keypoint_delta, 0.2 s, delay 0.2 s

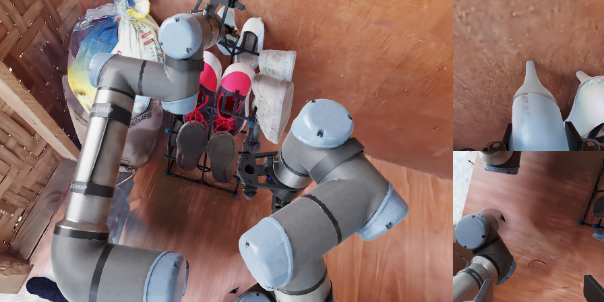R 169 667 179, -2 99 -11, -5 11 99, 88. L 56 623 655, 32 59 74, 89 9 -45, 54. Camera 1227, 10 91 41, 99 -11 0

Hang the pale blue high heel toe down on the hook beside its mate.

R500500500500501505500500496 L501499498470496516529502486
